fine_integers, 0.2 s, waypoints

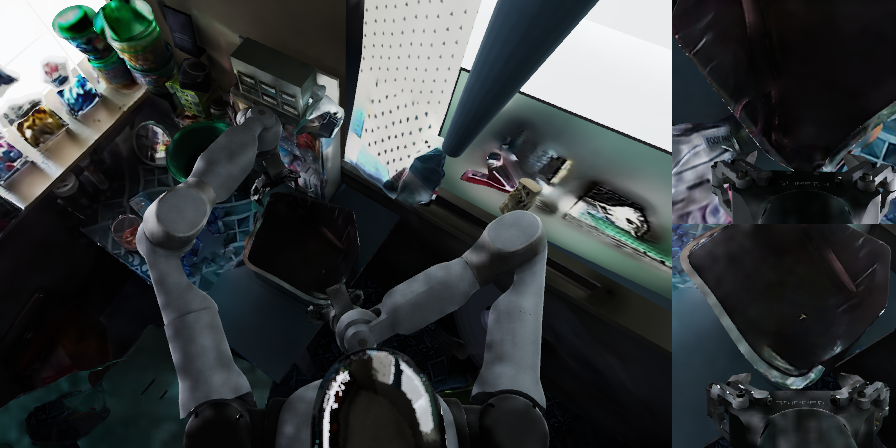R 321 67 112, 49 22 -85, 40 -91 0, 102. L 610 211 116, -9 -6 -99, -52 85 -1, 102. Camera -3 34 1269, 42 1 -91, 0 -100 -1
32061,6700,11159,-28502,-6015,-8250,10180,60962,21112,11594,8194,-29246,524,10180

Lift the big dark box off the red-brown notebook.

32508,6859,10410,-28572,-5796,-8289,10180,60847,21083,10782,8245,-29273,484,10180
